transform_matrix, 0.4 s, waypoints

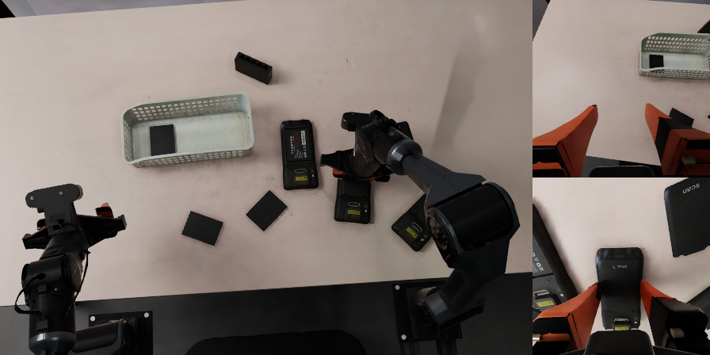R 283 -200 30, -1 0 -100, -20 -98 0, 59. L 222 318 167, 57 6 -82, 10 -100 0, 71. Camera 2 17 1105, 26 -3 -96, -10 -99 0
right matrix: 0.979 -0.202 -0.013 0.283 -0.202 -0.979 0.001 -0.200 -0.013 0.002 -1.000 0.030; gripper: 0.059
left matrix: 0.814 0.097 0.573 0.222 0.079 -0.995 0.057 0.318 0.575 -0.001 -0.818 0.167; gripper: 0.071

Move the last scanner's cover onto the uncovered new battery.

right matrix: 0.985 -0.174 -0.014 0.299 -0.174 -0.985 0.000 -0.185 -0.014 0.003 -1.000 0.068; gripper: 0.039
left matrix: 0.814 0.097 0.573 0.222 0.079 -0.995 0.057 0.318 0.576 -0.001 -0.818 0.167; gripper: 0.072
